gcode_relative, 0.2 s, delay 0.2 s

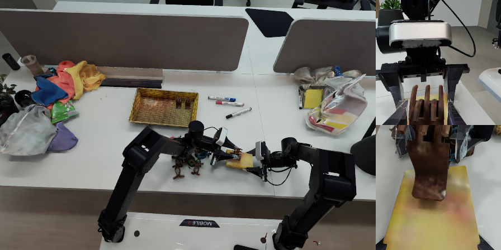R 286 -181 52, 10 91 -41, 99 -12 -2, 60. L 294 -137 107, -28 -96 0, -96 28 2, 26. Camera -113 45 896, 56 2 -83, 5 -100 1

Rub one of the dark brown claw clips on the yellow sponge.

T1 G91 G1 X0.0 Y0.0 Z0.0 A0.0 B0.0 C0.0 S21.0
T2 G91 G1 X0.1 Y0.1 Z-13.0 A-1.0 B-0.1 C0.5 S20.5
